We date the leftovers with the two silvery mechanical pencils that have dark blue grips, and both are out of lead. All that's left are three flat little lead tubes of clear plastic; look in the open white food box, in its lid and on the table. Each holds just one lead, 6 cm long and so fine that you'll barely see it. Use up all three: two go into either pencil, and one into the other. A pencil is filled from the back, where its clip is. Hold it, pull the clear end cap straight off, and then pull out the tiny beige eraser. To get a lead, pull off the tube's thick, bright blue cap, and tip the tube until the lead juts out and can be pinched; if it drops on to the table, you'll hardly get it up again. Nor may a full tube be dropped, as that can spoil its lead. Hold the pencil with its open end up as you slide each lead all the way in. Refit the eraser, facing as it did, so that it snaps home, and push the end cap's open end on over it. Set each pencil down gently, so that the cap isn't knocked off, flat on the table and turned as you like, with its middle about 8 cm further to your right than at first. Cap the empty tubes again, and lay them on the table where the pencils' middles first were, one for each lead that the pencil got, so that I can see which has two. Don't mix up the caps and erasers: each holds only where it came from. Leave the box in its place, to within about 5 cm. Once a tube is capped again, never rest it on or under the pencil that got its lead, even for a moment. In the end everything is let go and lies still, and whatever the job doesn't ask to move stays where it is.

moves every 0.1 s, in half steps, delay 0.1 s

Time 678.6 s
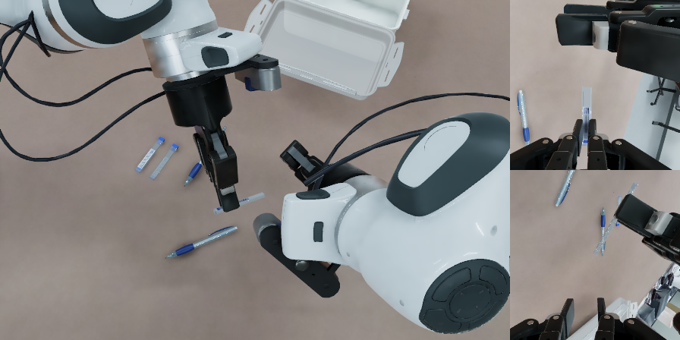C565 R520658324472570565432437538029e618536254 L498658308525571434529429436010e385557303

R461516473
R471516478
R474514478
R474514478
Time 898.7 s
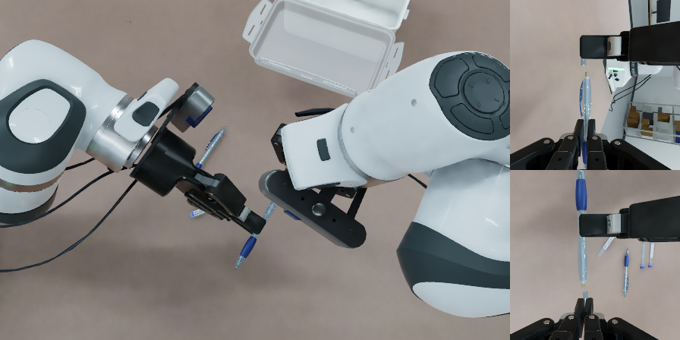C565 R518659321468591525419460543005e619535255 L508660301581541457532409475008e354585320

R506496495
R506500495
R508502494
R506504495
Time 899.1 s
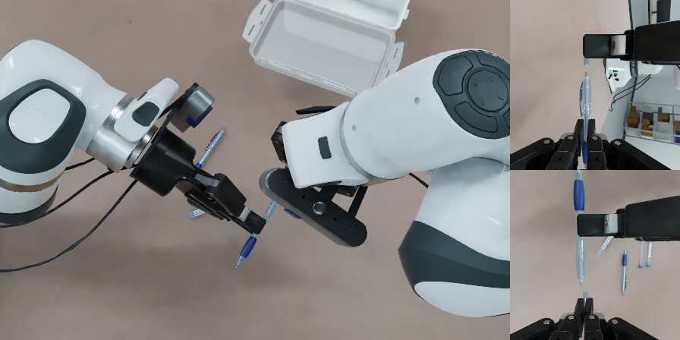C565 R518658321468591525419460543005e620535254 L508660301581541457532409475008e354585320

R505502496
hold
hold
hold
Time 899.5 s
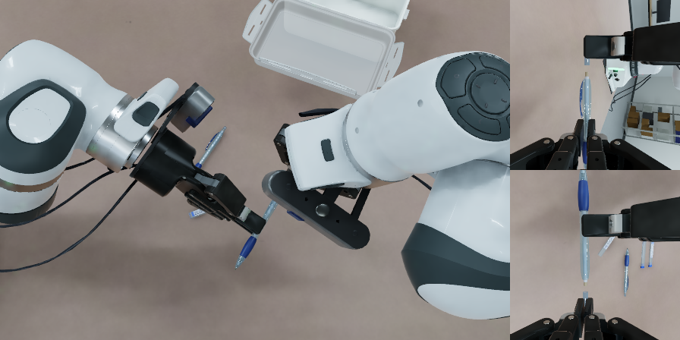C565 R519659320468591525419460543005e620535254 L508660301581541457532409475008e354585320

hold
hold
R497502497
R497502497
R496502495
R497502497
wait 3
R499500498
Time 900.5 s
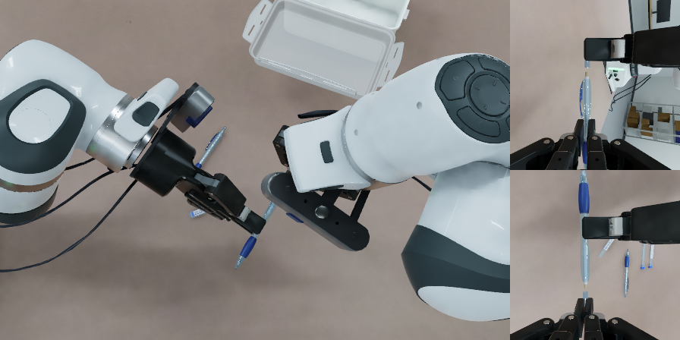C565 R519659320468591525419460543005e620535254 L508660301581541457532409475008e354585320

R497500497
hold
hold
hold
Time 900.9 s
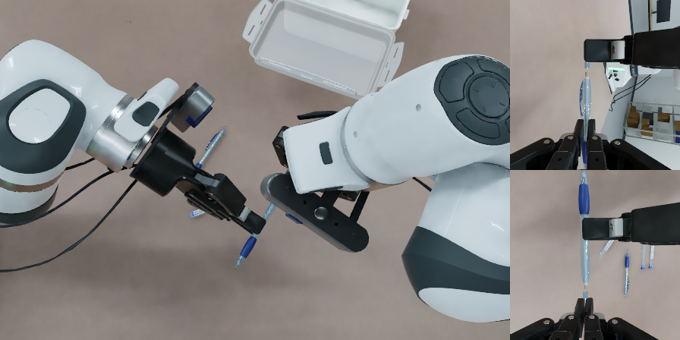C565 R519659319468591525419460543005e620535254 L508660301581541457532409475008e354585320

hold
hold
hold
R498500501
hold
hold
hold
hold
hold
hold
hold
hold
hold
hold
hold
hold
hold
hold
hold
hold
hold
R497500503
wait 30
L498500501500498500500
hold
hold
hold
hold
hold
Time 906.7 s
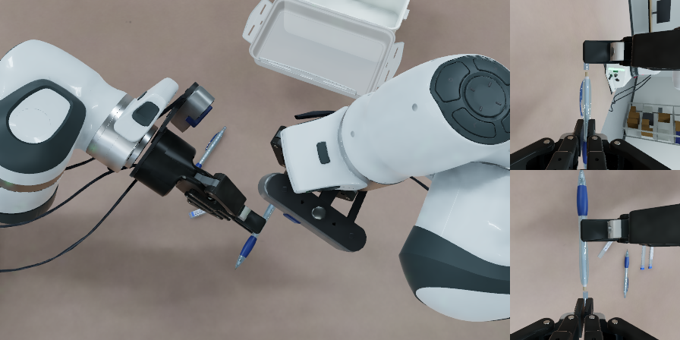C565 R518659320469592525419460543005e620535254 L508660302581541457532409475008e354585320

hold
hold
L499500496
L499500496
hold
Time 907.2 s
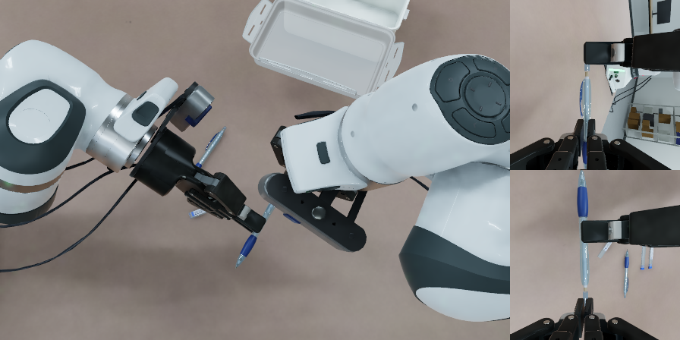C565 R518659320469592525419460543005e620535254 L508660302581541458533409474008e354585320

hold
hold
hold
hold
hold
hold
hold
hold
hold
hold
hold
L498498501
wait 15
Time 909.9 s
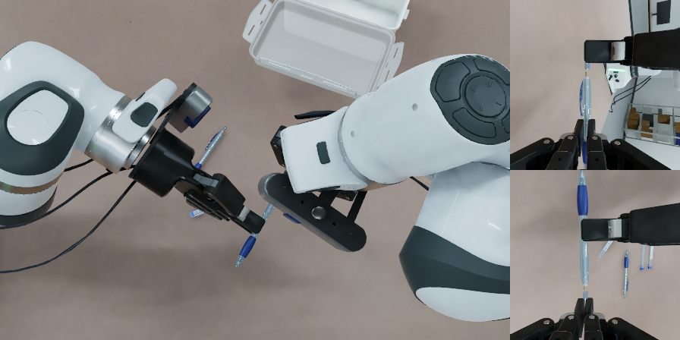C565 R518659320468591525419460543005e620535254 L508660301581541458533409475008e353585320

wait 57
R500498500501498502496
hold
hold
hold
hold
hold
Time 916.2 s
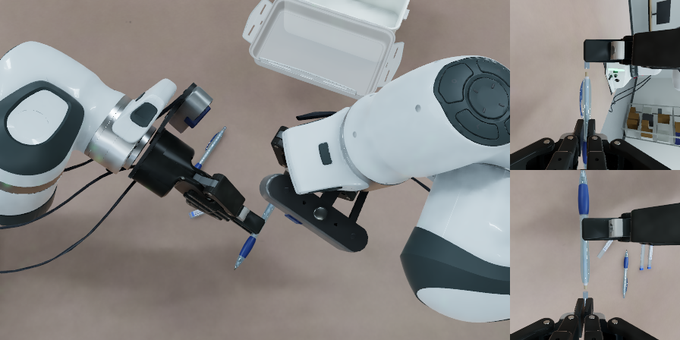C565 R518659320468591525419460542005e620535254 L508660301581540458532409475008e353585320

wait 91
R498500501
hold
hold
hold
hold
hold
hold
hold
hold
hold
hold
R498502501
hold
hold
hold
hold
hold
hold
hold
hold
hold
hold
hold
hold
hold
hold
hold
hold
hold
hold
hold
hold
hold
hold
hold
hold
L501500502
hold
hold
hold
hold
hold
hold
R501500502
hold
hold
hold
hold
hold
hold
hold
hold
hold
hold
hold
hold
hold
hold
hold
hold
hold
hold
hold
hold
hold
hold
hold
hold
hold
hold
hold
hold
hold
hold
hold
hold
hold
hold
hold
hold
hold
hold
hold
hold
hold
hold
hold
hold
hold
hold
hold
hold
hold
hold
hold
hold
hold
hold
hold
L498500501
hold
hold
hold
hold
hold
hold
hold
hold
hold
hold
hold
hold
hold
hold
hold
hold
hold
R499500498
R497500497
R496500495
R495500494
R495500491
R494500490
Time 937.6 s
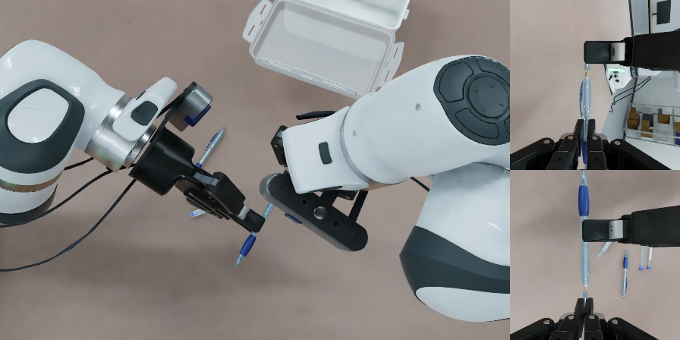C565 R518659320468591525419459542005e620535254 L508660302581541458533409475008e353585320

R495500491
R495500494
R496500495
R496500495
R497500497
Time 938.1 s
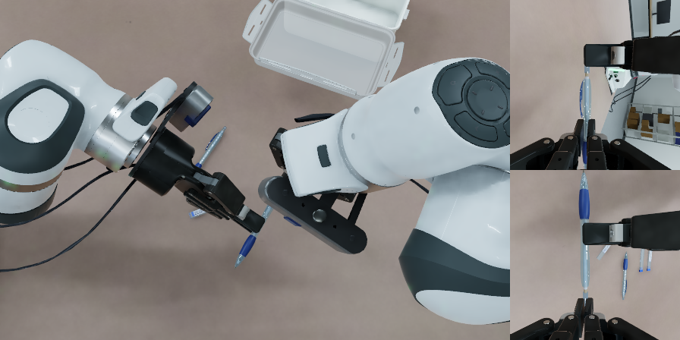C565 R518659319467591525418459541005e620535254 L508660302581541458533409475008e353585320

hold
hold
hold
hold
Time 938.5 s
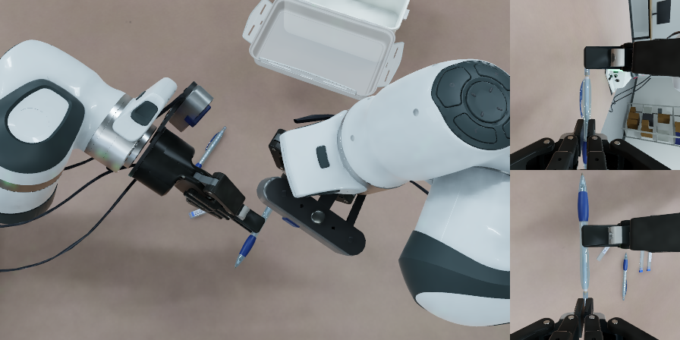C565 R517659319467591525419459542005e620535254 L508660302581541458533409475008e353585320

R499500498500498500496
hold
R497500497
R497500497
R496500495500496500496
R495500494
R495500494
R494500492
R494500492
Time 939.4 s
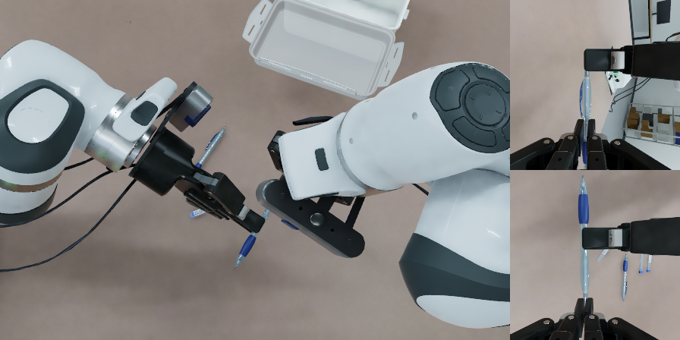C565 R517659318467591525419459542005e620535254 L508660302581541458533409475008e353585320

R492500491
R494500492
R494500492
R495498494
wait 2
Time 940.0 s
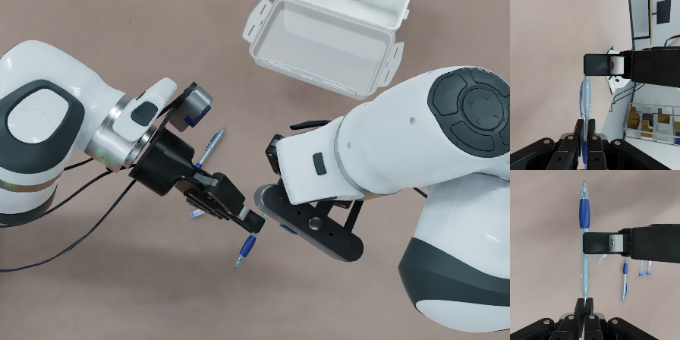C565 R516659317467591525418460541005e619535254 L508660302581541458533409475008e353585320

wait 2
R497498497500496500496
R497498497
R497498497
R497498497
R497498497
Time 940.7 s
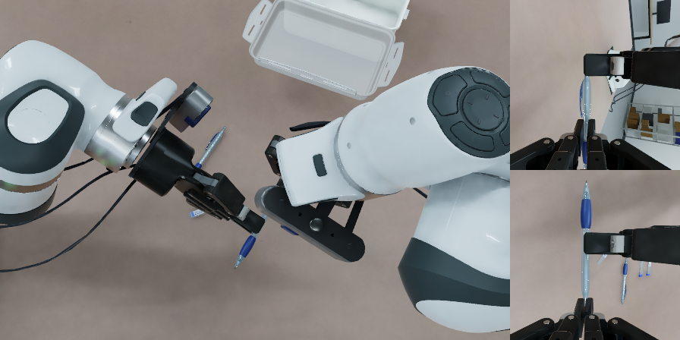C565 R516659317467591525417460539005e619535254 L508660302581541458533409475008e353585320

R497498497
hold
hold
hold
